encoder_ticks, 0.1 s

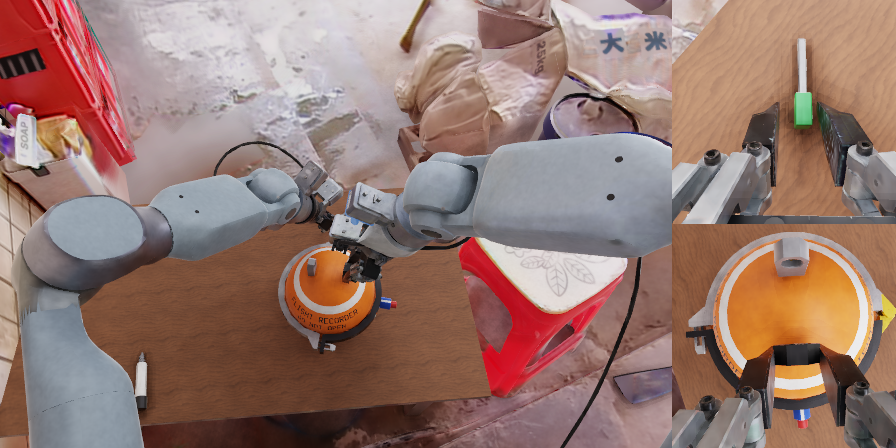R joints 77 71 -119 111 108 -23 -20, 424 -14 651, 10 36 -93, 96 -28 0, 29. L joints 148 73 -76 -68 -105 23 8, 638 -4 465, 31 -39 -87, -77 -63 0, 24. Camera 103 31 1381, 50 -4 -87, -8 -100 0
2921,2857,697,3306,3273,1792,1824,29,3734,2878,1183,1278,855,2305,2134,24

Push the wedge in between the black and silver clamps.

2921,2857,697,3306,3273,1792,1824,0,3736,2878,1183,1277,856,2303,2134,24
